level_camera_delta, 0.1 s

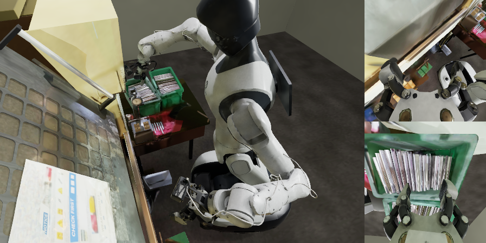R -298 899 1200, -29 94 -17, -51 0 86, 76. L -13 749 306, -74 60 30, 36 -2 93, 120. Camera 1080, 0 74 68, 100 0 0

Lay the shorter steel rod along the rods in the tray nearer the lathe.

R503485503500500500520
